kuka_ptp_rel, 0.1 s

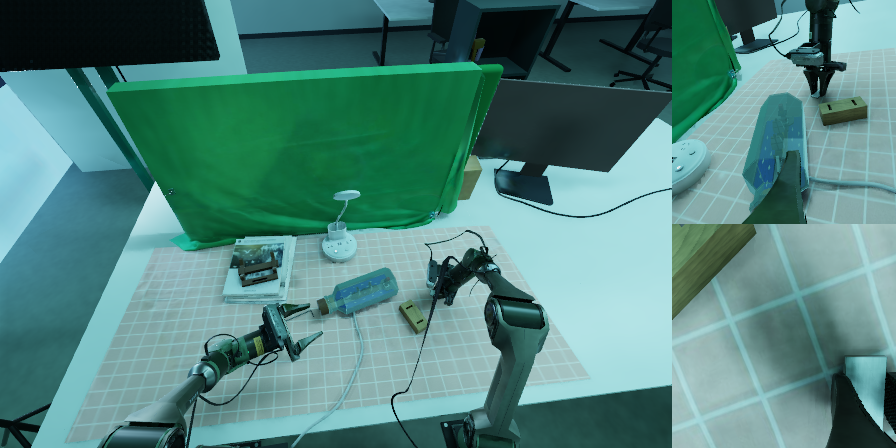R joints -14 120 -81 19 55 -96, 406 -337 16, 9 24 -97, 94 -35 0, 22. L joints -9 80 -28 74 -61 -27, 268 84 195, 40 -90 -18, -91 -37 -18, 70. Camera -42 31 916, 66 -4 -75, -8 -100 -2

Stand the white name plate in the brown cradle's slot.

R: PTP_REL {A1 -0.10, A2 -0.35, A3 0.03, A4 -0.07, A5 0.35, A6 0.03}
R: GRIP(17.7)
